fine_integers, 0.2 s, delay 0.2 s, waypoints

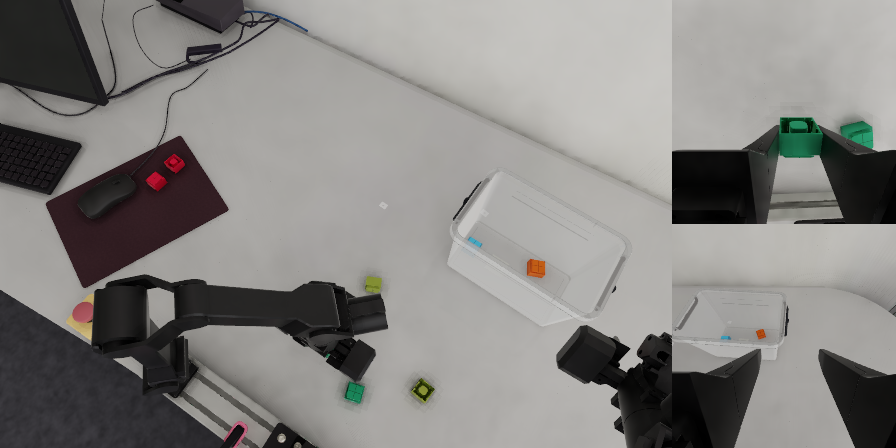R 351 -302 329, 77 -2 -63, -2 -100 0, 53. L 189 81 62, 1 -2 -100, -3 -100 2, 27. Camera 53 -29 935, 37 23 -90, 53 -85 0
35075,-30215,32930,28291,-293,13388,5332,18871,8108,6197,31189,-497,135,2712

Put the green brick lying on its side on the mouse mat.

35065,-30228,32878,28327,-243,13321,5438,27132,13224,6662,30952,4083,211,1404
